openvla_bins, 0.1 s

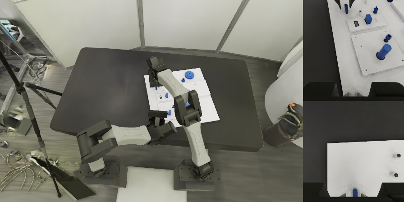R 26 -89 1067, -6 1 100, 99 -11 6, 29. L 31 146 959, 7 -33 94, 100 7 -5, 15. Camera 934, 0 -47 -88

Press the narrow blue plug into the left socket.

128 128 128 128 128 128 99 128 128 128 128 128 128 50
